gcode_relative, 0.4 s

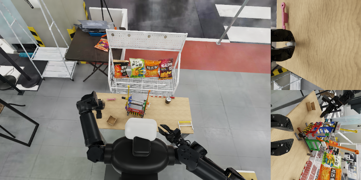R 267 -185 191, 69 59 -42, 65 -76 0, 22. L 554 354 14, 50 2 -86, -5 100 0, 12. Camera -125 42 1408, 52 -1 -85, 2 -100 3

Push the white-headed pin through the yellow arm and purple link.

T1 G91 G1 X0.0 Y0.0 Z0.0 A0.0 B0.0 C0.0 S22.4
T2 G91 G1 X-5.0 Y-6.7 Z31.2 A1.6 B-1.2 C-4.1 S0.0
